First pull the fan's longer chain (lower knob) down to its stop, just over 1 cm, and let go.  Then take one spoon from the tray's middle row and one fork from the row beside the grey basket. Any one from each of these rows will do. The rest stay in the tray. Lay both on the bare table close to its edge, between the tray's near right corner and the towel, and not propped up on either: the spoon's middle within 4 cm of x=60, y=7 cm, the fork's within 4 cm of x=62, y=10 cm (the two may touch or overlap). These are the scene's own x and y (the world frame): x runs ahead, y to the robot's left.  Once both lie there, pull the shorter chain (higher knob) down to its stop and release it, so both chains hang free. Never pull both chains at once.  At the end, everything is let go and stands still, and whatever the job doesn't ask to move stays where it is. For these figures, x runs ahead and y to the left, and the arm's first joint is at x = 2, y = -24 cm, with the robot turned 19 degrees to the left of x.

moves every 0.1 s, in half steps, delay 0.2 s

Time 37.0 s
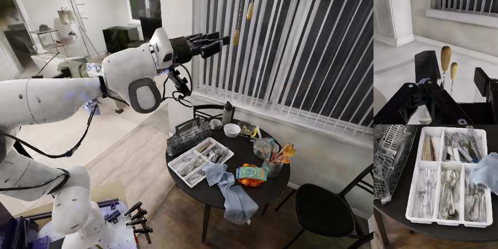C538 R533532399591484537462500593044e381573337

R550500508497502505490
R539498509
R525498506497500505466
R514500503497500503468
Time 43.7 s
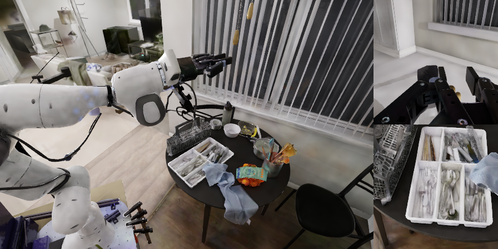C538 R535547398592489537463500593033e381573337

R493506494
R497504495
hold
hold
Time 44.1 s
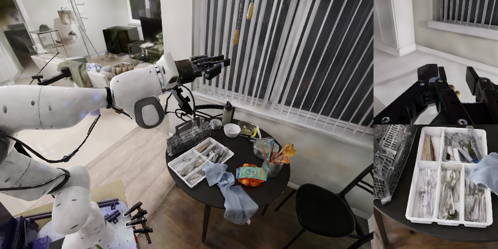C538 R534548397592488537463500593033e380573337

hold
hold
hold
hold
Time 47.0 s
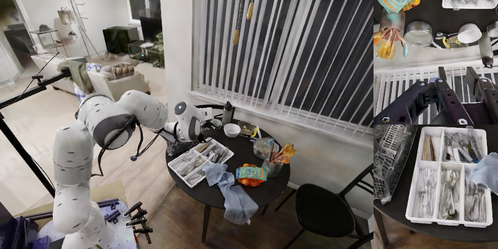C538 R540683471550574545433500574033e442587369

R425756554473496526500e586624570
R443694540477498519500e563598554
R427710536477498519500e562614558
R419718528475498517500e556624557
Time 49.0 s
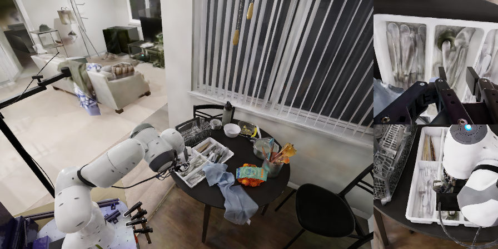C538 R497775481518596520429499571033e466635389

R505502497
hold
hold
hold
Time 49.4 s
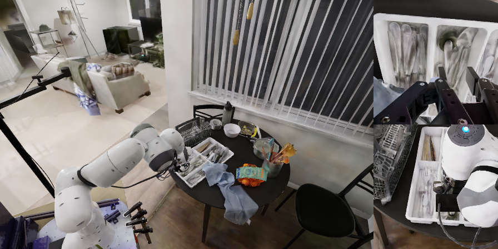C538 R498776481520596519429500571033e466635390

R496498501
R496498501
hold
hold
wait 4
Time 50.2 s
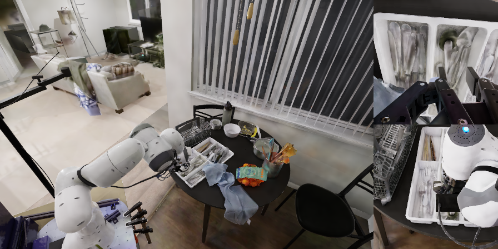C538 R498776481519596520429500571033e466635390

hold
R508524508
R518548519
R528574529498498500492
R534592537500498500492
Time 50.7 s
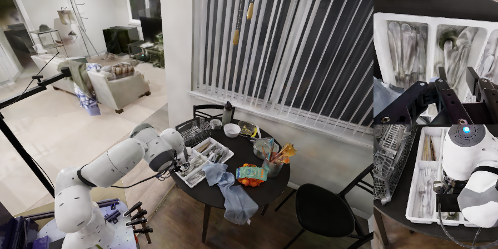C538 R498777481519596520430500571033e466638390

R536596538498498500494
R535596535
R533592533
R528578527
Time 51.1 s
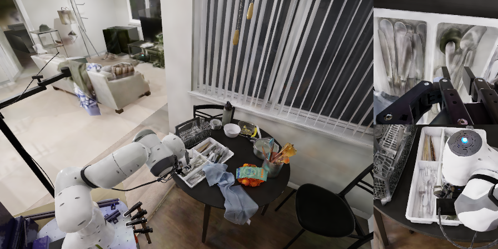C538 R501788485519596521429499570024e466648392

R525564523
R520548517
R519538513
R517528508
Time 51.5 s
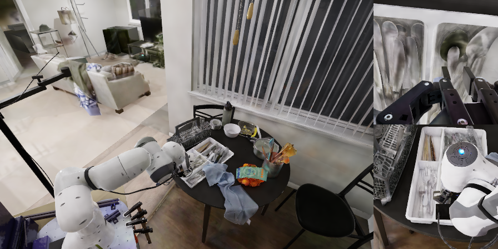C538 R503798487520596521428500570024e465659394

R515522508
R511516505
R507514504
R506514501497502505500
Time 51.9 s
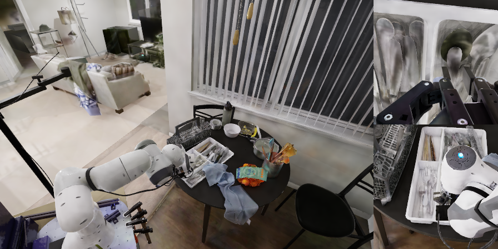C538 R505800488521595521428500570024e464663394

R504512499497502505500
R504512499495502505500e492512508
R502512499495502505500e492510508
R503512497495500503477
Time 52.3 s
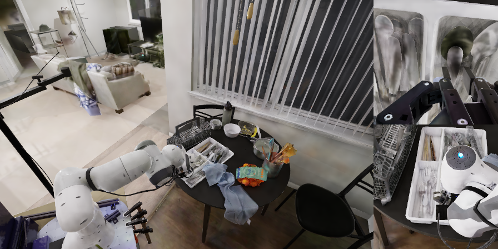C538 R505800489520596521429499570024e463664395

R503512497498500501477
R501512496498500500480
R497512495500500500490
R496514493
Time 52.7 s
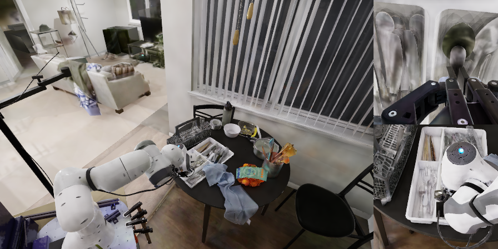C538 R506800490519596520429500570000e463665395

R496512493
R496512493
R496512493
R496512493
R496512493
R496512493
R496506493
R496502493
R496492493
R496482493
R496460493
R496438493
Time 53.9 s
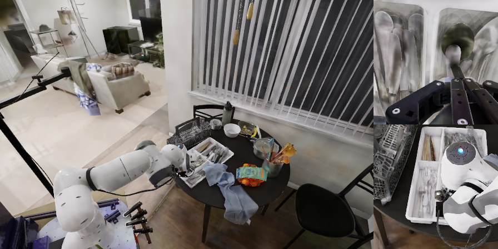C538 R506800490519596520429500570000e463664395

R496408493
R496382491
R496374485
R491378477
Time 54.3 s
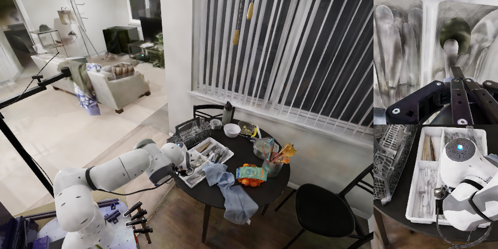C538 R507795491520596521428500569000e463660395

R486408472497504503500
R483438469495504505500
R481460469497504505500
R482472473497502505500
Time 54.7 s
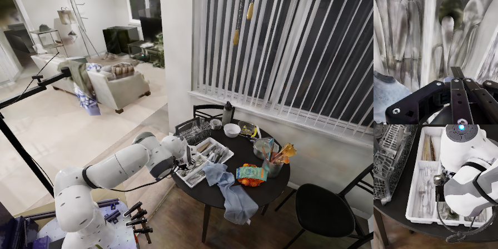C538 R508783492521596521428501569000e465650394

R485474478
R488472481
R490472483
R485480484
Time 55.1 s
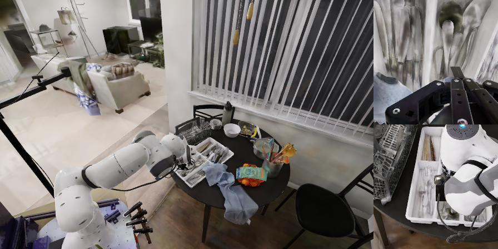C538 R507782491520596520428500570000e465648393

R481494487
R482504491
R486510497
R496508501
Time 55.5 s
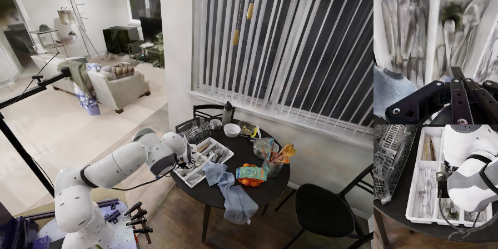C538 R506778488519596519428500570000e466644392

R503506503
R507504506
R507502506
R507502506
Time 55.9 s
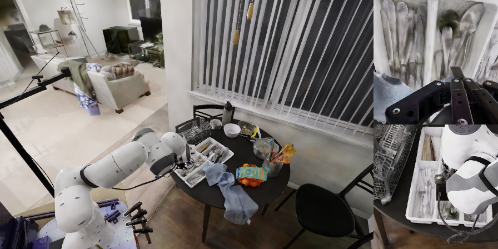C538 R505779488518596519428500570000e466643392

R507502506
R507502506
R505504505
R503504503
R501506502
R501506502
R501506502
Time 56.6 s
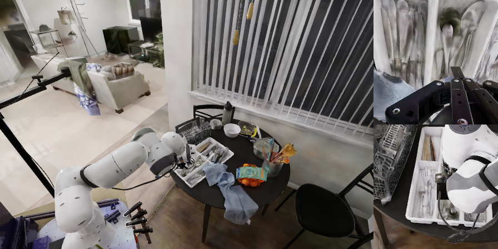C538 R506779488519596519429500570000e466644392

R501504502
R500502502
hold
hold
hold
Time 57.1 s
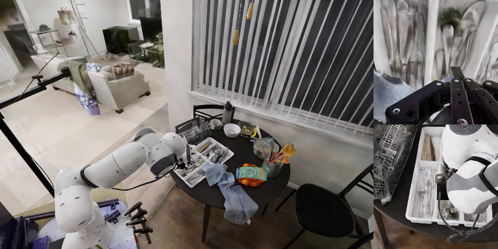C538 R506779488519596519429500570000e466644392

R498522501497496495514
R496544501494494490512
R500570502491492487518
R505582505491494487509
R510574509494496490507
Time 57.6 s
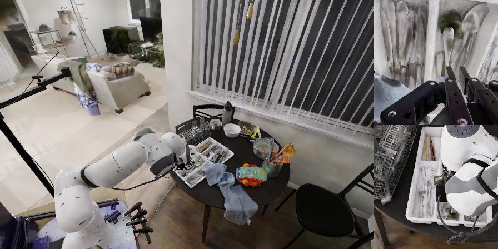C538 R504785488520596517427504568018e464648395

R518564509496498491500
R523552508498498491500
R525542506498498493500
R523536506499498494500
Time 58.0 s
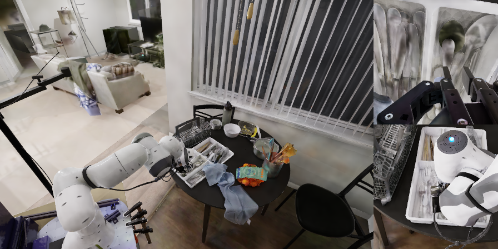C538 R504794489522596515427506568021e462656398

R521530505
R517526504
R514520503
R512518503
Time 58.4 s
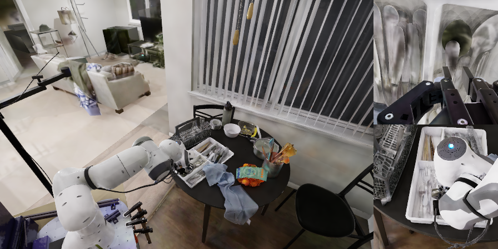C538 R506798490523596515427507568021e461661398

R512518503
R512516503
R510514500
R508512500
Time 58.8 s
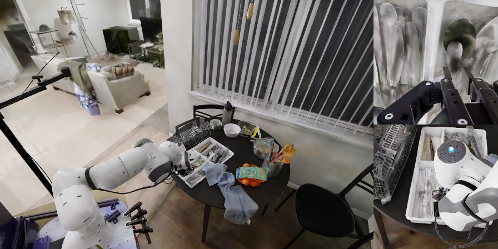C538 R507800490524596515427508568021e460665398

R504512499
R503512497e490508508
R501512496e490508508
R499512496
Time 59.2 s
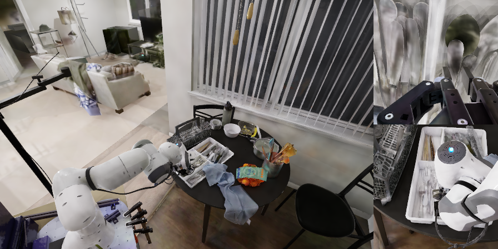C538 R508800491525596516427508567021e459666399

R497512495
R498512493
R498510493
R498510493
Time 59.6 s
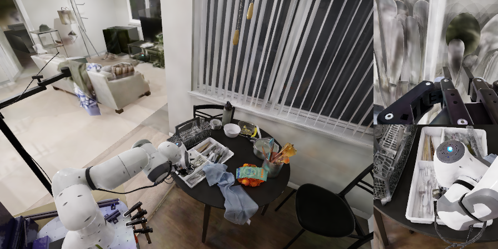C538 R508801491525596515427509567021e459666399

R498510493
R498510493
R498510493
R498510493
